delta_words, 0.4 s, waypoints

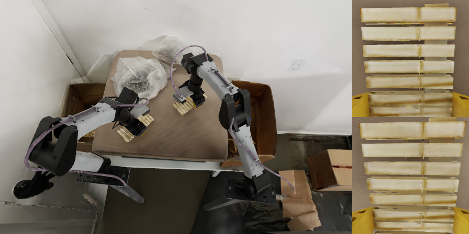R 84 832 528, -13 98 -13, -63 2 77, 71. L -169 848 400, 19 96 18, 73 -2 -69, 72. Camera 1281, 2 89 46, 100 -2 0

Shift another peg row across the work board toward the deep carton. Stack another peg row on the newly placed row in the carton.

R left 1 down 5 away 5 tipaway 0 close 6 L right 3 up 10 away 9 tipaway 2 tipright 1 close 5
